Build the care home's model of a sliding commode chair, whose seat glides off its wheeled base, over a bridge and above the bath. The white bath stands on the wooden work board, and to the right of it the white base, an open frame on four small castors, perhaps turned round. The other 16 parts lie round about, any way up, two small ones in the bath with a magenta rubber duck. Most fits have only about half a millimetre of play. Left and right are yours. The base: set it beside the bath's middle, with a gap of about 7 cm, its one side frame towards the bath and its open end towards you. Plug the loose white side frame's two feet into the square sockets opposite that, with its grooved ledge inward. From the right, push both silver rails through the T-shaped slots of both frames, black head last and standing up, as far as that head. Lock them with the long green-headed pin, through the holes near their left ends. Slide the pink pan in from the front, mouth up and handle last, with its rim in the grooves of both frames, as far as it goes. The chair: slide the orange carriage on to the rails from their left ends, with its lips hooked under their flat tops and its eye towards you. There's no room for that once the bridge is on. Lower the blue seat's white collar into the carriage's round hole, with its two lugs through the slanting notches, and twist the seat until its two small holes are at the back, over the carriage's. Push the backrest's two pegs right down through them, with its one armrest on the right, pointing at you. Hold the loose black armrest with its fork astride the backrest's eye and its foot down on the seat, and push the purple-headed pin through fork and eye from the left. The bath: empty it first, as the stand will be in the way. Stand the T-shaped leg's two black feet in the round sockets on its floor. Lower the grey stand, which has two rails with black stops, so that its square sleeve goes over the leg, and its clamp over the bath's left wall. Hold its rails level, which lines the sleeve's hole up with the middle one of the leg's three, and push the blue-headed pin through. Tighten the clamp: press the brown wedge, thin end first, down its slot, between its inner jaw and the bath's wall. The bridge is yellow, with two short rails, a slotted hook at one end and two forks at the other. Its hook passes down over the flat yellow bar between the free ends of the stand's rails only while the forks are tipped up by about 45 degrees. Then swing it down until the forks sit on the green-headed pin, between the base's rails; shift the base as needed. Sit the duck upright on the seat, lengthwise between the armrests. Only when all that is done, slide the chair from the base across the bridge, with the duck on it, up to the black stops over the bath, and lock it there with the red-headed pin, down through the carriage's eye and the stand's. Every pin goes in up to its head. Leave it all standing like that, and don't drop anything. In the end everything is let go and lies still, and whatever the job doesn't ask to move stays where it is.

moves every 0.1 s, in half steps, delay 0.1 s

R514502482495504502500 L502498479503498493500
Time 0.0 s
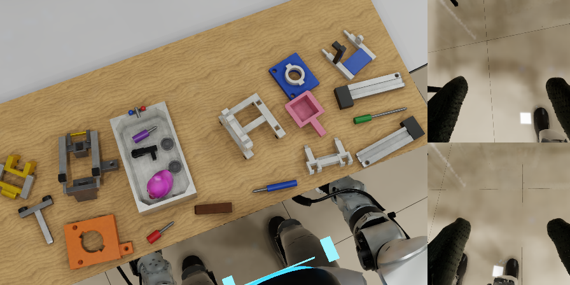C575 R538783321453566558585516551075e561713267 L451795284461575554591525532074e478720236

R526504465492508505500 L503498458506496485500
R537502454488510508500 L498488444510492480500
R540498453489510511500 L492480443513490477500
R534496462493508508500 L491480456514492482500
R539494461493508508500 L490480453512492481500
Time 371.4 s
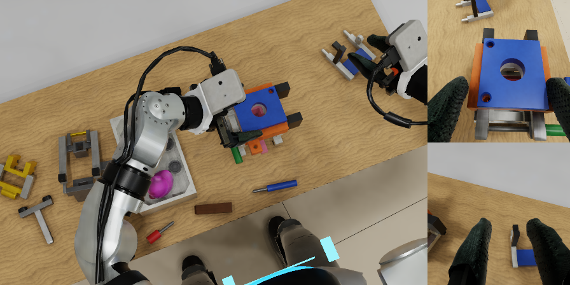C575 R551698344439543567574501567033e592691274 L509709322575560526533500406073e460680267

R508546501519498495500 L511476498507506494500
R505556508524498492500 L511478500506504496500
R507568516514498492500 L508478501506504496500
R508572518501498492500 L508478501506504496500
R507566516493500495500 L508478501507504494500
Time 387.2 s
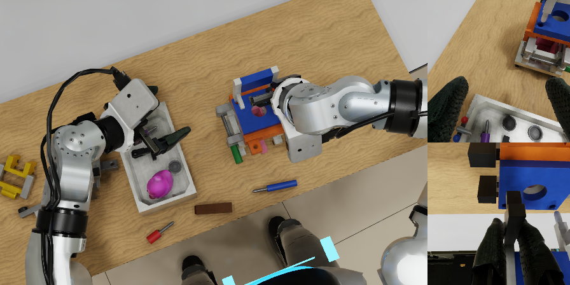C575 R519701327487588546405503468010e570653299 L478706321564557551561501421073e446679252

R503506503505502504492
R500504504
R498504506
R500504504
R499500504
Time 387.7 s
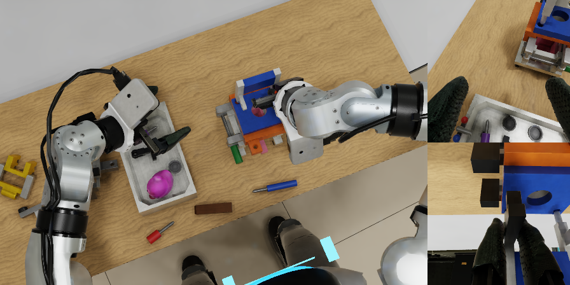C575 R520703327487587548405503468010e571654298 L478706321564557551561501421073e446679252

R499498504
R498498506
R498498506
R498498506
R500498506
R500498506
R500498504
R500498506
R500498506
R500498506
R500498506
R500498506
R498498506
R499498504
hold
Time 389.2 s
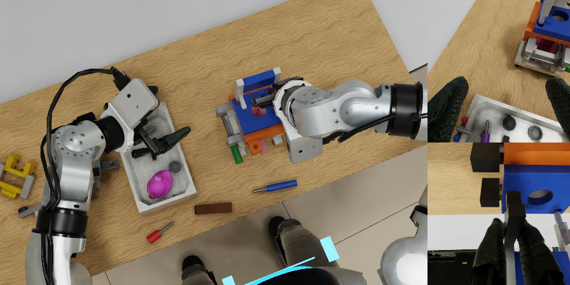C575 R520703327487586548405503469010e571654298 L478706321564557551561501421073e446679252

hold
hold
R498498499
R499498497
hold
R497500497
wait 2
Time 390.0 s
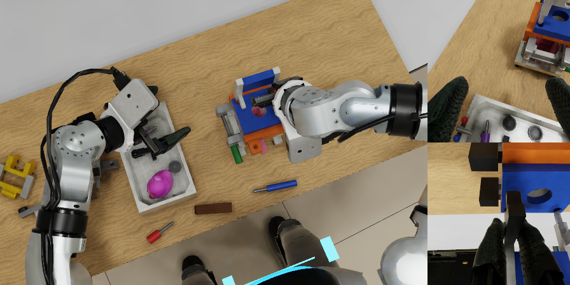C575 R519703327486586549405502469010e571654299 L478706321564557551561501421073e446679252

hold
R500500496
R498500493
R500498496
hold
hold
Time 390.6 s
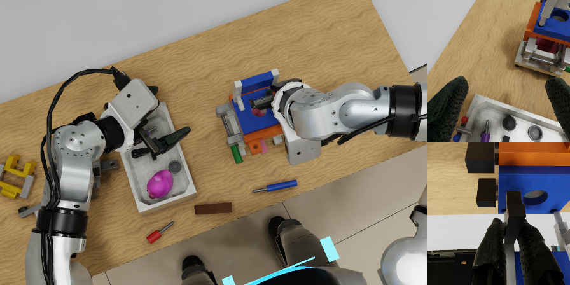C575 R519703326485586548405502468010e571654299 L478706321564557551561501421073e446679252

hold
R504500500
R506500502501500498492
R504500501
hold
hold
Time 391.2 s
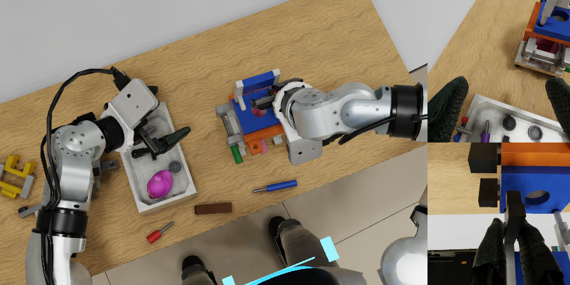C575 R519703326486586549405502468010e571654298 L478706321564557551561501421073e446679252

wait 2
R502502501
R500504500
R500508500
R500510500
R500512500
R498508499
R501506498
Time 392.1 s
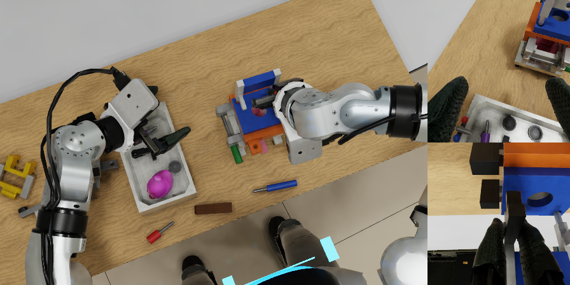C575 R520704327486586549405502469010e571655298 L478706321564557551561501421073e446679252

R501504498
R501504498
hold
R501504498
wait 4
R500508500
R499514502
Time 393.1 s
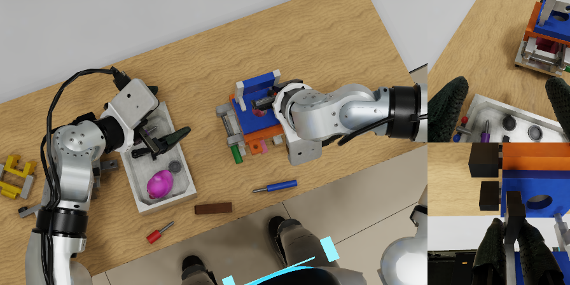C575 R520704327486586549405503469010e571655299 L478706321564557551561501421073e446679252

R499510502
R497508501
R497506501
R497508501499502502492
R497506501
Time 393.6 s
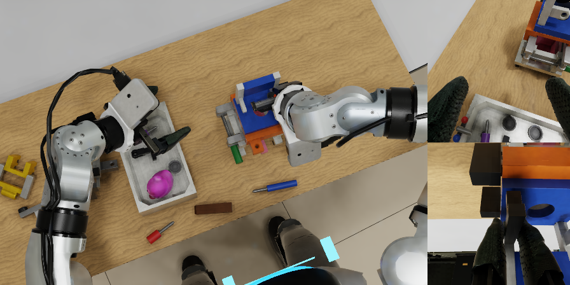C575 R520707327487586549405503469010e571656299 L478706321564557551561501421073e446679252

R497504501
R498504499
hold
hold
hold
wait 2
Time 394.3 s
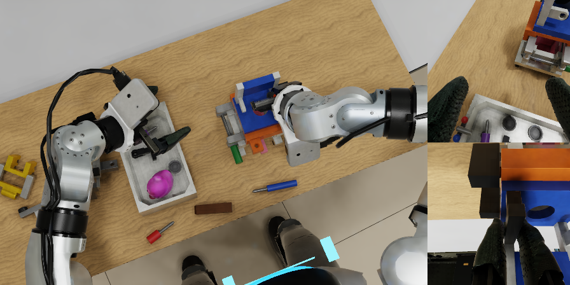C575 R520707327487586549405503470010e571656299 L478706321564557551561501421073e446679252

R500502500500500500516
R500502500500500500516
R500502500500500500512
hold
hold
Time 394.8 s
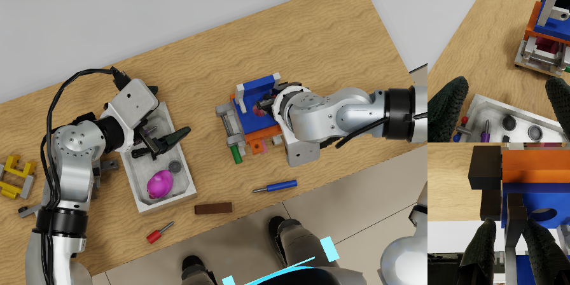C575 R520708327487586549405503470024e571657299 L478706321564557551561501421073e446679252

R498496499
R498496499
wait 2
R500486496
R502478490
R501470486
R503468486
R501468486
R504470484
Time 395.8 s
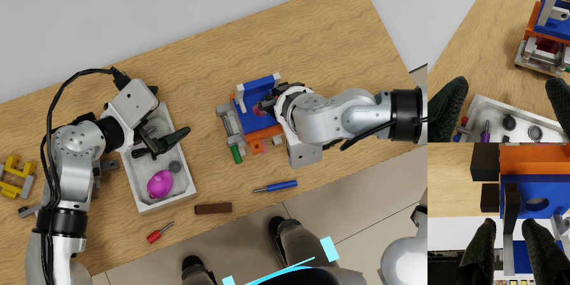C575 R520703325487586549405502470024e572655298 L478706321564557551561501421073e446679252

R502480488
R500488494
R499494497
R498494499
R498496499
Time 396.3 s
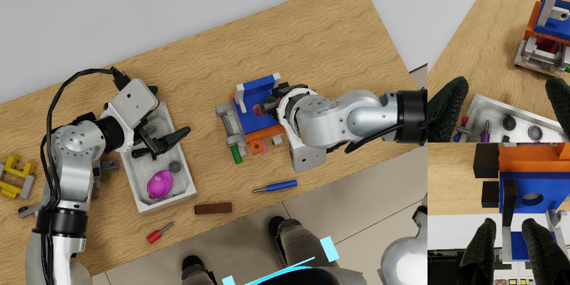C575 R521701324486586549405502470024e573653297 L478706321564557551561501421073e446679252

R500496500
R498494499
R498494499
R498496499
R498496499
R500496500
R498496499
R498496499
R498496499 L494506483495502507460
R498496499 L490512466491504512460
R498496499 L484524457482508523460
R500496500 L484532457476512529478
L476538469472510534490
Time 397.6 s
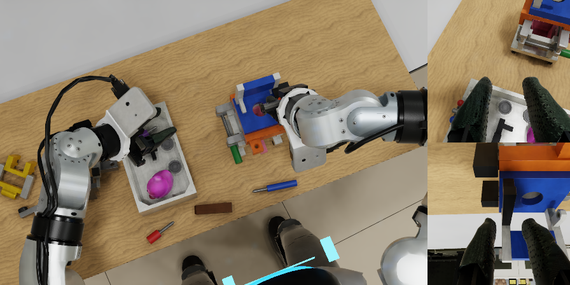C575 R520700324486586549405502470024e573653297 L476708316560566546559501420024e445677251

L466544476471508536500
L461546491472506539500
L457546500472504539500
L467532502481502527500
L466528506484498526500
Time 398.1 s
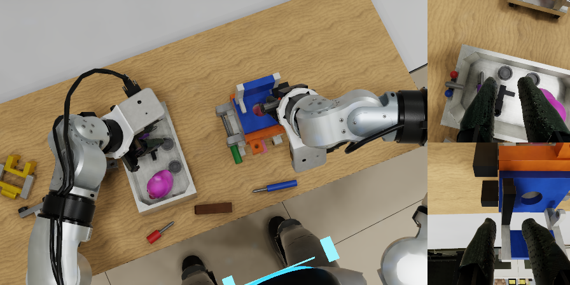C575 R520700323486586549405502470024e573653297 L470716313543586527553500415018e448673256

L470522510486500525500
L475520516486500525500
L475516510490498520500
L477512508492498514500
L482510508496498511500
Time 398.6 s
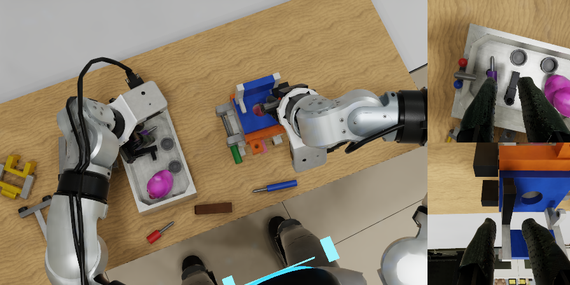C575 R521700323486586549405502470024e573653297 L466721315530594518553499415018e453672263

L483510511496498511500
L483510511495500513500
L485510511495500513500
L484508509496498511500
L487504506499500508500
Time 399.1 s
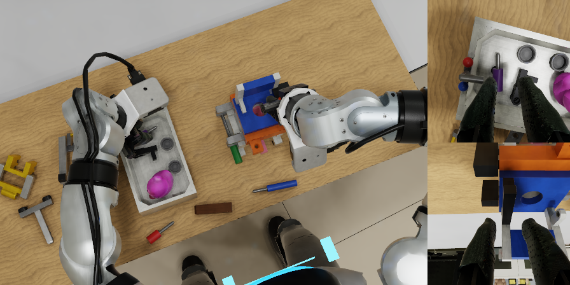C575 R521700324486586549405502470024e573653297 L465723316526596513553498415018e457673266

L487500506502500507500
L489498506502500505500
L489498506502498505500
L491498507502500505500
L492498505503500508500
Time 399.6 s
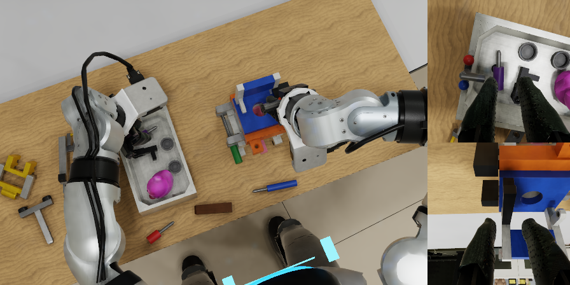C575 R521700324486586549405502470024e573653297 L464724316525596512553497415017e458673267

L491498507503500508500
L495498502
L496498500
L497498501
L496496500
L495496502
L496498500
L495498502
L497498501
L496498500
hold
L496496500
L499512504
L500526506503500503500
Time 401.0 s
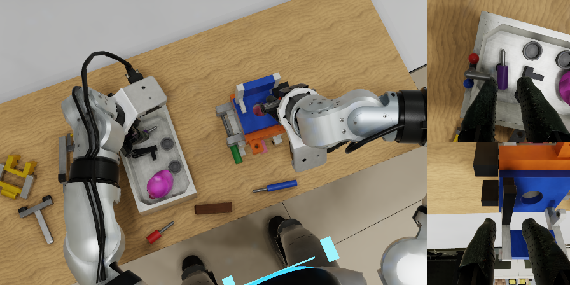C575 R521700324486586549405502470024e573653297 L463724317523596514553499415017e458673267

L500528506
L504522506
L504518506
L502518505
L503518503
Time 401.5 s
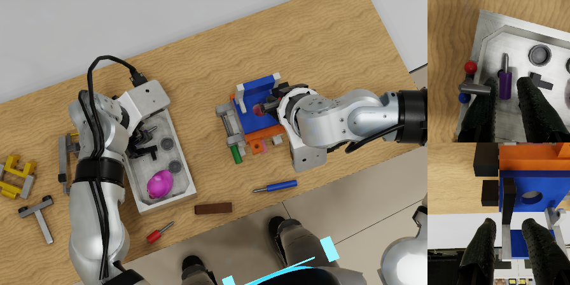C575 R521700324486586549405502470024e573653297 L464729318523596515553501415017e459676268

L501512503
L499510502
L501510503
L501512503
L499512504
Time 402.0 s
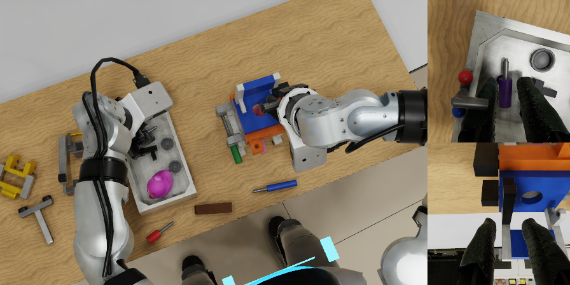C575 R521700324486586549405502470024e573653297 L465732318523596514553500415017e460677268

L497508503
L495504502
L497502503
L495502502
L494502504
L495502502
L495502502
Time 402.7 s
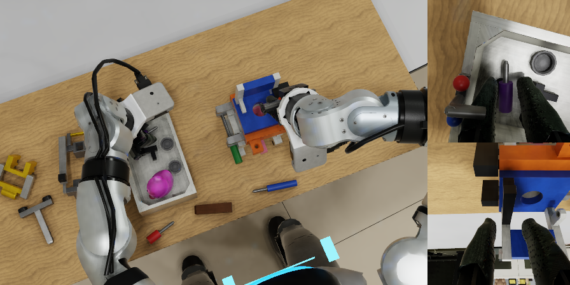C575 R521700324486586549405502470024e573653297 L465733318524596514553499415017e461678268

L495502502
L494502504
L494502504
L495502502
L495502502
L497502503
L495502502
L492502503
L492502503
L494502504
L497502503
L495502502
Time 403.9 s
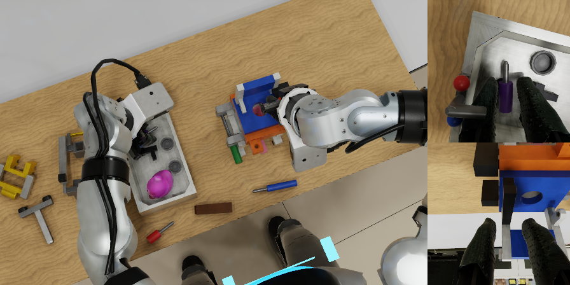C575 R521700324486586549405502470024e573653297 L465733318524596514553499415016e461678269

L495502502
L495502502
L495502502
L495502502
L495502502
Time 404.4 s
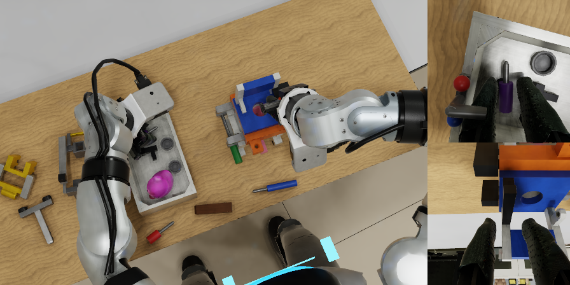C575 R521700324486586549405502470024e573653297 L465733319524596514553499415016e461678269

L495502502
L495502502
L495502502
L495502502
L495502502
L495502502
L495502502
L495502502500500504483
L495502502500500504483
L499502497499500502489
L499500497499500502489
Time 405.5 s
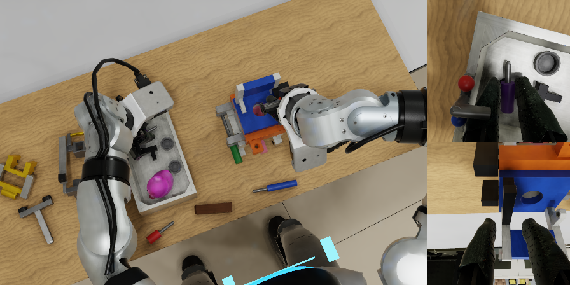C575 R521700324486586549405502470024e573653297 L465733319523596515553501415012e461678269

L499500497499500502489
hold
hold
hold
hold
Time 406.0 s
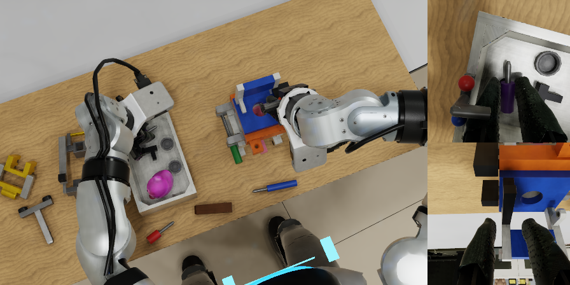C575 R521700324486586549405502470024e573653297 L465733319522596516553502415012e460677268

L501482487
L502464477
L512446459498492499490
L520436450498486499490
L514442437500476500490
L511450433502472501490
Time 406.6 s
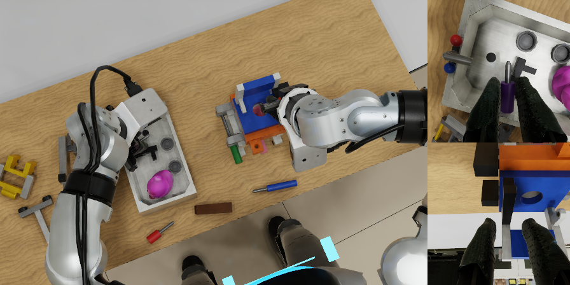C575 R521700324486586549405502470024e573653297 L463724311518597516560502420012e452672261

L507464445502476501490
L498474444504478500490
L489482440506480500490
L483488429507480498490
L496490455507490498490
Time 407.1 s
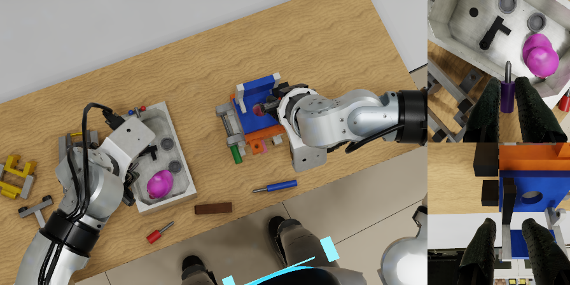C575 R521700324486586549405502470024e573653297 L459719296513597520576504435012e444669248

L490500460505494498490
L485512456506498496490
L474522440505496493490
L490512466507500494490
L498514478504506495490
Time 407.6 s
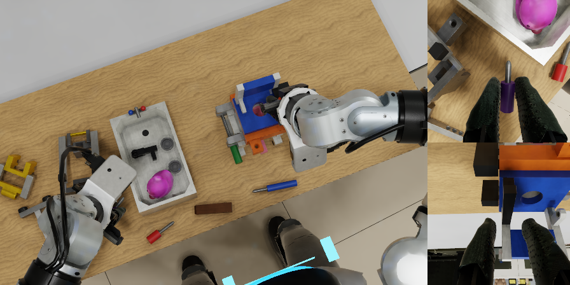C575 R521700324486586549405502470024e573653297 L454722283513597522581502441012e440671234

L497522480501508496490
L489528472500508496490
L489526479499508497490
L492518486501506498490
L494516493
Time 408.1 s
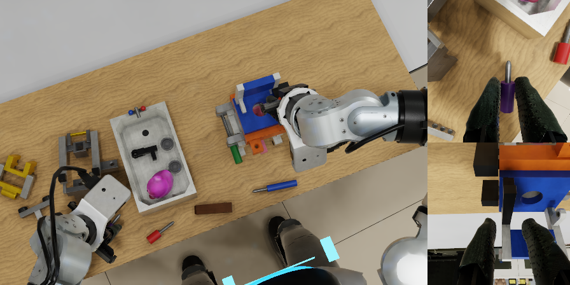C575 R521700324486586549405502470024e573653297 L452727277517596521578500438012e440671228

L495518496
L496518499
L494516498
L492516499
L493516497
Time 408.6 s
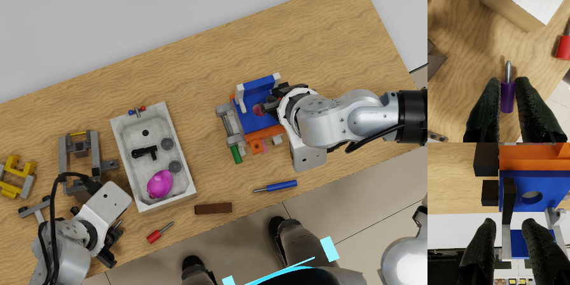C575 R521700324486586549405502470024e573653297 L453731276518596520577499436012e440671226

L494512500
L496506500
L496504500
L496502500
L496502500
